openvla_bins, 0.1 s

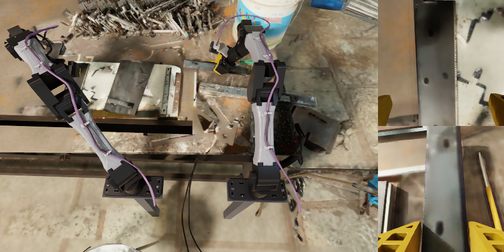R 124 -269 1024, -62 26 74, 18 -87 46, 41. L -502 -211 917, 2 9 100, 100 2 -3, 92. Camera 803, 1 -48 -88

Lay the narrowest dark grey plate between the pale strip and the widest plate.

128 128 129 128 128 128 0 128 128 128 128 128 128 254
